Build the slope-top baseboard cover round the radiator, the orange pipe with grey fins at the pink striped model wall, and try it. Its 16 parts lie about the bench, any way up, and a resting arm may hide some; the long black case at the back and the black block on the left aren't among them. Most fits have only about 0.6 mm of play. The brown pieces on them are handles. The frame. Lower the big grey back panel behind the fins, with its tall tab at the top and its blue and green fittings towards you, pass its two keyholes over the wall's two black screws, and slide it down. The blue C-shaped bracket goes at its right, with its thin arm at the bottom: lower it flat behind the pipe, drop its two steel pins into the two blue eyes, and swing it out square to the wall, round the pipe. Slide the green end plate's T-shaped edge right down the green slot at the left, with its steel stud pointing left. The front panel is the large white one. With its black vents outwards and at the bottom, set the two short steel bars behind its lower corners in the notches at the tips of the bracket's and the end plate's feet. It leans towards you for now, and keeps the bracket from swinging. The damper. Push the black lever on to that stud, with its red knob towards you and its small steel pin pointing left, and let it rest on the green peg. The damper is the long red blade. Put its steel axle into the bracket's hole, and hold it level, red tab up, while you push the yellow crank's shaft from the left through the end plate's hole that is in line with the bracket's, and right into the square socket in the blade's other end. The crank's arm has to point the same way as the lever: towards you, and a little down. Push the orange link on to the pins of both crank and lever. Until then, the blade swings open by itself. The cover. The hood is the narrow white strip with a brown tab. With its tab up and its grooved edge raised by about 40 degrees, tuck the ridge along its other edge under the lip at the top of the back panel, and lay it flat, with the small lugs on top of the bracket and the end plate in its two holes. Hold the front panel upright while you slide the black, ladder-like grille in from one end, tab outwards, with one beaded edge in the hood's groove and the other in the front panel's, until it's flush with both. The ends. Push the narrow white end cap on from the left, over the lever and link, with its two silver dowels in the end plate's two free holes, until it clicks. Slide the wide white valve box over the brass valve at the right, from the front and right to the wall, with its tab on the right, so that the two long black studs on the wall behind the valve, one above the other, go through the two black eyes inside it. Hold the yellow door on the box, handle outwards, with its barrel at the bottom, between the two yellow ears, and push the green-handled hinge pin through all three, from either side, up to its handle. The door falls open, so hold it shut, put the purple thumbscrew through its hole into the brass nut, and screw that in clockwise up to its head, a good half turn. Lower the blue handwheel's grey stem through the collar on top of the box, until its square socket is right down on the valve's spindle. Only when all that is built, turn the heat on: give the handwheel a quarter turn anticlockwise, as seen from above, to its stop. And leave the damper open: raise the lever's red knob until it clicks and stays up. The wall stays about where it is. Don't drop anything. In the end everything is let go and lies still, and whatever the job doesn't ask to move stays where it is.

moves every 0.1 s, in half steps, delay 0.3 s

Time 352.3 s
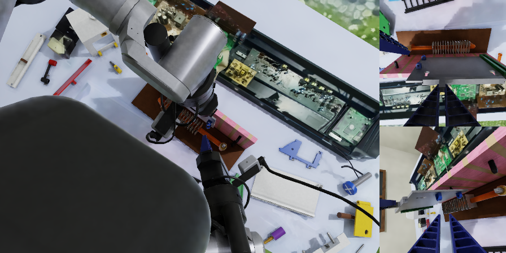C580 R510702281492547588546580461016e525644158 L502685298501600501422500563010e445592324

R497532509534454454500 L499500506e503482498
R497532509535450458500 L498500508
R497532509534448461500 L499502506
R502524503521470477500 L499500506
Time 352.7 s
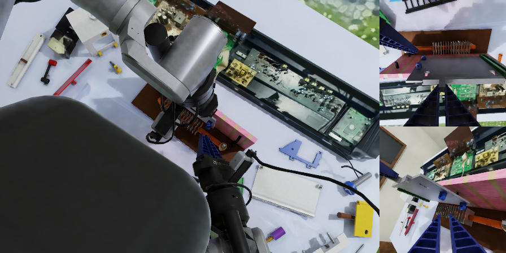C580 R509706283477529593577563500016e539643166 L502685298502600501422501563010e446590323

R506514498503492493500 L499500506
R499504498 L499500506
L499500506
L499500506
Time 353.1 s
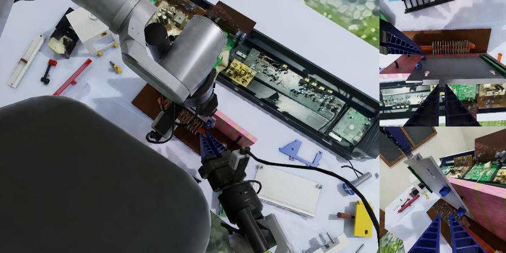C580 R509711284460520590584548527016e548644177 L502685298501600501422500563010e446590323

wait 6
L505520504
L509538511502498499491
L505548504
L500550500
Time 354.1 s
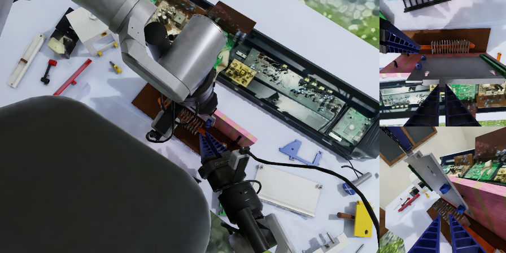C580 R509710285460520589584548527016e549644177 L503686300502600502422500562010e446591323

L499546498
L499538498
L501530497
L501518497
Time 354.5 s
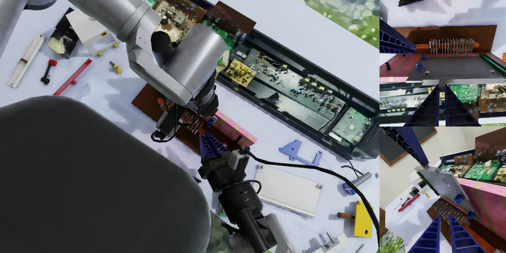C580 R509710284460520589584548527016e549644177 L504696301502600503421500562010e448596322

L501516497
L501516497
L498516497
L501514497
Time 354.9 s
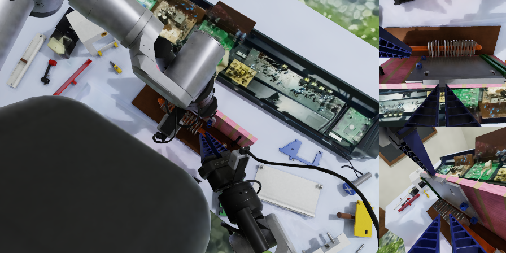C580 R509711284460520589584548527016e549644177 L504700301502600503421500562010e448599322

L501514497
L499512496
L499512496
L501510497
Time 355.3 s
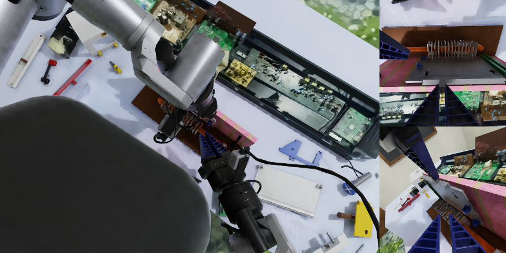C580 R509711284460520589584548527016e549644177 L504703301502600503421500562010e449601321

L501506497
L499504496
L499502496
L499502496
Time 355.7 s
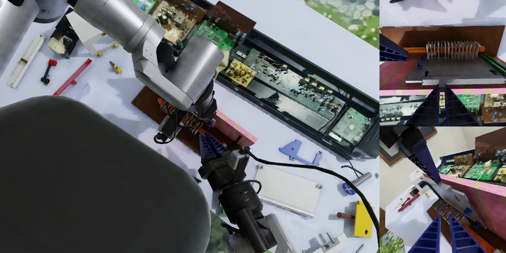C580 R509711284460520589584548527016e549644177 L504705301502600503421500561010e449602321

L499500496
L499500496
L499502496
L499502496
L503500498
L507500503
L508502505
L510500505
L512500507
L513500508
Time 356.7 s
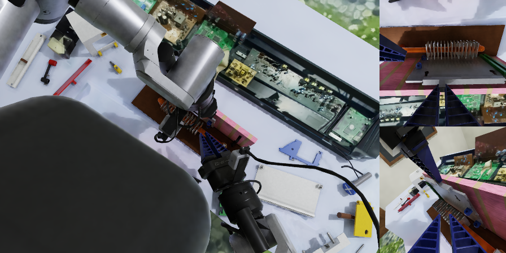C580 R509711284460520589584548527016e549644177 L504705301501600502421500562010e449602321

L512498511
L512498511
L513496513
L510496512
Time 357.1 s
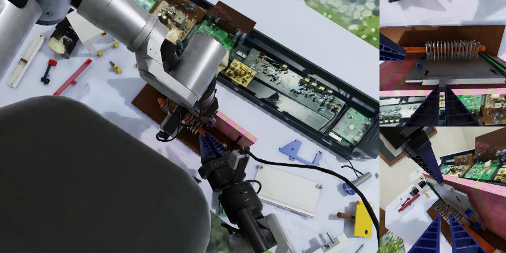C580 R509711284460520589584548527016e549644177 L504706302500600501421499562010e450602321

L509494511
L512494511
L514494515
L517494515
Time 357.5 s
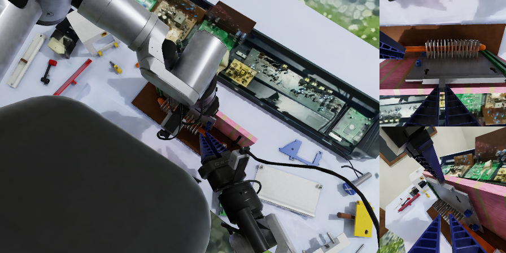C580 R509711284460520589584548527016e549644177 L505706303501600501421500562010e450602320

L515494512
L515494509
L515496509
L515498509
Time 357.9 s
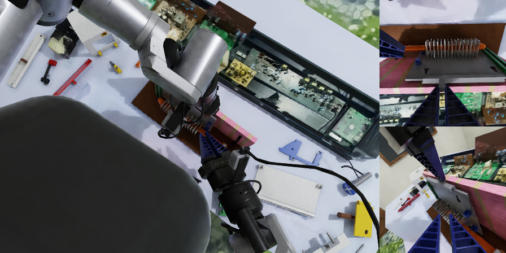C580 R509711284460520589584548527016e549644177 L505706303500600501421499562010e450602320

L514498510
L512498511
L510498512
L509496513
